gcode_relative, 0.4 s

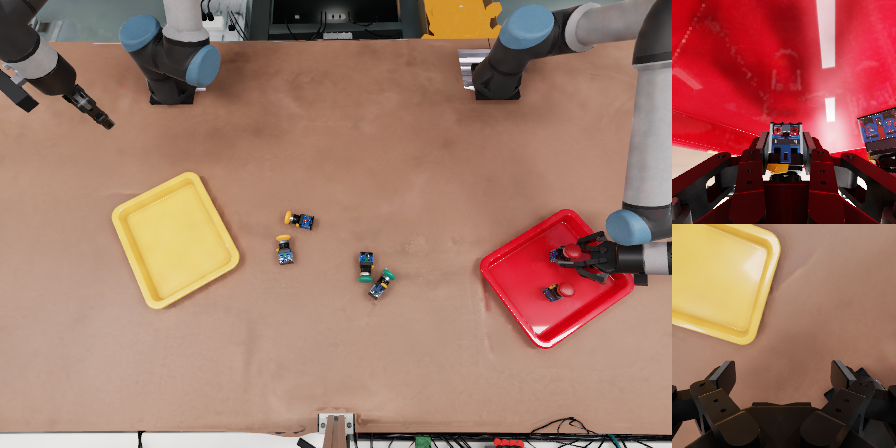R 323 -522 296, -4 2 -100, -65 -76 1, 85. L 595 610 42, -19 -72 -66, 97 -25 -1, 29. Camera 812 15 942, -33 -1 -94, 0 100 -1

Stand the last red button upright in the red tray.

T2 G91 G1 X0.8 Y0.0 Z-9.3 A0.0 B0.0 C-0.3 S68.5
